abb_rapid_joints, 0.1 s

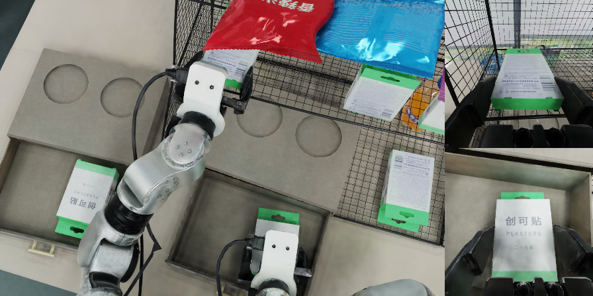R joints -81 -36 113 -34 103 -34 -84, 251 -26 31, 71 7 -70, 10 -100 1, 74. L joints -63 32 -10 -1 -53 51 34, 457 113 231, 98 -7 -18, -7 -100 0, 71. Camera 73 16 934, 34 9 -94, 26 -97 0
T_ROB_R: MoveAbsJ [-81.4,-35.7,112.7,-34.0,102.5,-34.1,-83.5], vmax, fine, tool0;
T_ROB_R: g_MoveTo 74.4;
T_ROB_L: MoveAbsJ [-63.0,31.6,-9.8,-0.5,-53.0,51.3,33.6], vmax, fine, tool0;
T_ROB_L: g_MoveTo 71.3;

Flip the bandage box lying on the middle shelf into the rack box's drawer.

T_ROB_R: MoveAbsJ [-81.3,-35.7,112.7,-34.0,101.9,-34.5,-83.9], vmax, fine, tool0;
T_ROB_R: g_MoveTo 82.0;
T_ROB_L: MoveAbsJ [-61.5,31.7,-5.2,-5.3,-58.6,53.0,33.3], vmax, fine, tool0;
T_ROB_L: g_MoveTo 65.7;
